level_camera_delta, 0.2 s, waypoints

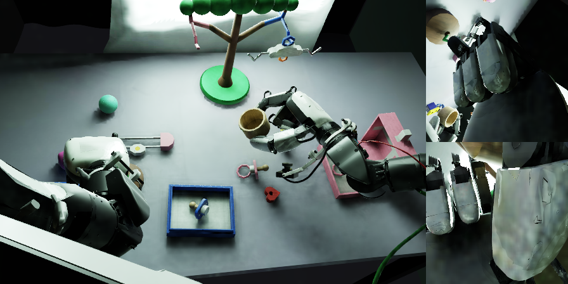R 160 603 450, -90 43 9, -8 4 -100, 54, tips 13 111 79, 13 31 85, 21 74 13, 40 72 5, 56 71 -7. L -115 601 279, 27 95 11, -38 0 92, 48, tips 24 -106 80, 27 -33 82, 20 -73 15, 36 -72 4, 53 -71 -8. Camera 702, 9 83 55, 99 -11 0

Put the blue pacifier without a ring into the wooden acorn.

R500500500500500500454 L530498502499519499506t500500500i500500500
